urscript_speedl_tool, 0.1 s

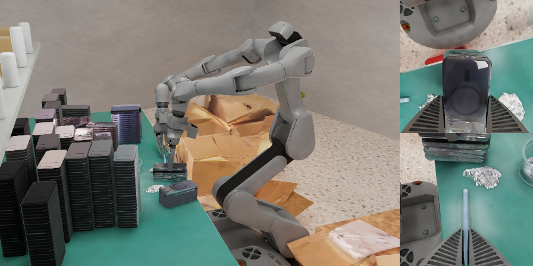R -180 830 1950, 5 87 -49, -99 0 -10, 7. L -134 785 1732, -17 98 0, 2 0 -100, 72. Camera 855, 0 34 94, 100 0 0

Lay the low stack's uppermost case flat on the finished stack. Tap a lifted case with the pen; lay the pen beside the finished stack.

speedl(in_tool([0.098, -0.008, -0.101, 0.02, -0.05, 0.07]), a=5) # right
rq_move(255) # right
speedl(in_tool([-0.036, 0.011, -0.057, -0.11, 0.00, -0.62]), a=5) # left
rq_move(126) # left
